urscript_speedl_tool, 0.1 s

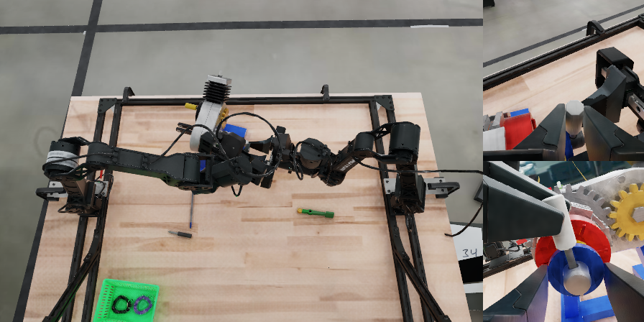R -7 901 403, -96 -1 27, 26 25 93, 35. L -14 857 397, 46 50 73, 85 0 -53, 10. Camera 1053, -2 92 38, 100 3 0

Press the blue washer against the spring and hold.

speedl(in_tool([0.000, 0.000, 0.000, 0.00, 0.00, 0.00]), a=5) # right
rq_move(179) # right
speedl(in_tool([-0.006, -0.002, 0.004, 0.00, 0.00, 0.00]), a=5) # left
rq_move(255) # left
